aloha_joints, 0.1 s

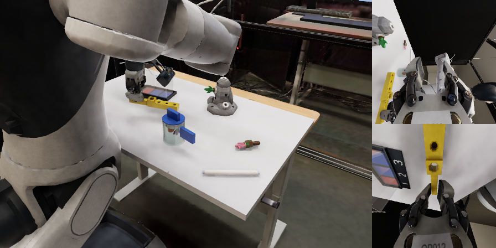R joints -25 -90 0 -80 151 29 -83, 330 117 59, 4 7 -100, -93 -37 -6, 14. L joints 34 -64 -22 -50 -67 -18 -74, 494 34 239, -6 -100 0, 0 0 100, 48. Camera -253 -539 490, 67 52 -53, 61 -79 0
[0.599, -1.113, -0.379, -0.871, -1.164, -0.314, -1.298, 0.38, -0.434, -1.573, -0.004, -1.403, 2.637, 0.498, -1.450, 0.11]

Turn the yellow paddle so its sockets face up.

[0.596, -1.110, -0.373, -0.873, -1.166, -0.315, -1.295, 0.38, -0.452, -1.664, -0.030, -1.272, 2.658, 0.507, -1.469, 0.00]
